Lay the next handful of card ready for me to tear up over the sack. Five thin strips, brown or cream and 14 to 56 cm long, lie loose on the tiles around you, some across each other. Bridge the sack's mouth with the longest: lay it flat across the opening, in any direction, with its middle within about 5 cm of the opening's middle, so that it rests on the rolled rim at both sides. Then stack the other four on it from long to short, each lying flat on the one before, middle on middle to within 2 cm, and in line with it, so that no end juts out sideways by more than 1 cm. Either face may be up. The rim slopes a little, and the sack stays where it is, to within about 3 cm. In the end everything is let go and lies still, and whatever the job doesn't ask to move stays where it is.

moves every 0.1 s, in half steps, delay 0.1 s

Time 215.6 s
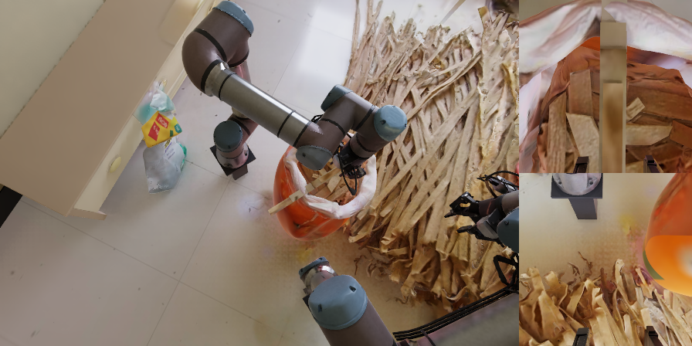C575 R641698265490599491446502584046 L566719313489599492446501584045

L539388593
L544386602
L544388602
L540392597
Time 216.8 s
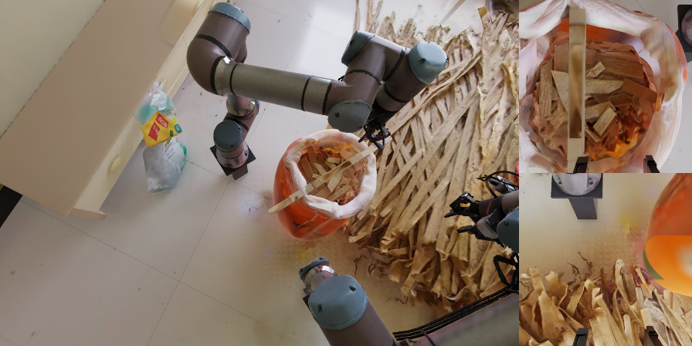C575 R641698265490599491446502584046 L574694333489599491446501584045

hold
hold
hold
hold
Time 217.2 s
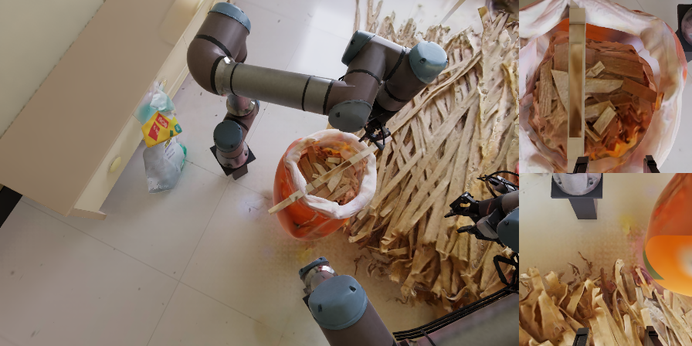C575 R641698265490599491446502584046 L575694333489599491446501584045

hold
hold
hold
hold
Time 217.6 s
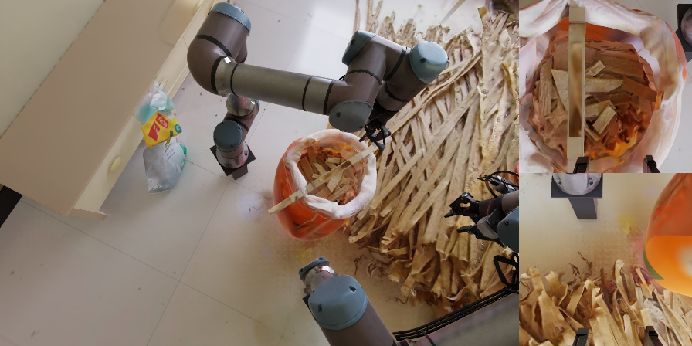C575 R641698265490599491446502584046 L575694334489599492446501584045

hold
hold
hold
hold
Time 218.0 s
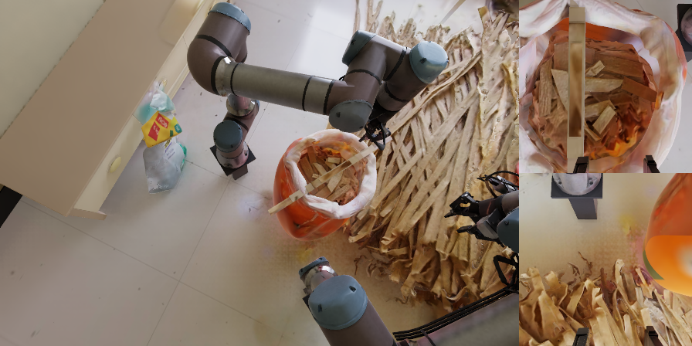C575 R641698265490599491446502584046 L575694334489599492446501584045

done
